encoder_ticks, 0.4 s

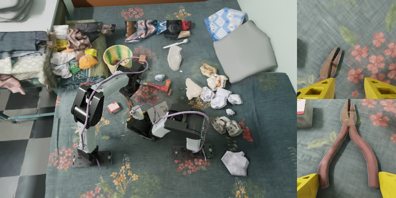R joints 68 102 29 25 34 31, 215 27 13, 73 30 -61, 40 -92 2, 69. L joints -35 114 86 -55 -10 -81, 342 52 73, 20 7 -98, 72 -69 10, 34. Camera -169 -22 981, 45 -3 -89, -7 -100 -1
2825,3209,2381,2331,2440,2398,69,1648,3341,3024,1420,1937,1123,34

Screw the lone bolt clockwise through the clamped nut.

2825,3209,2381,2331,2440,2398,68,1704,3368,3051,1334,2054,780,26
